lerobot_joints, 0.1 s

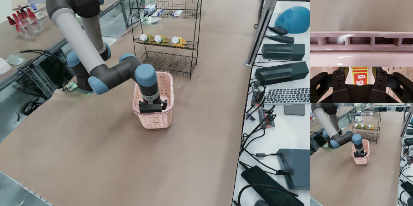R joints -208 -64 96 -115 -84 38, 590 -139 91, -6 15 -99, -92 -39 0, 46. Camera 883 -595 763, -35 56 -75, 90 42 -11
{"j1.pos": -208.5, "j2.pos": -64.2, "j3.pos": 96.4, "j4.pos": -115.0, "j5.pos": -84.1, "j6.pos": 38.2, "grip.pos": 54}

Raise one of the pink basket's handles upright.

{"j1.pos": -208.5, "j2.pos": -64.2, "j3.pos": 96.4, "j4.pos": -114.9, "j5.pos": -84.5, "j6.pos": 38.2, "grip.pos": 55}
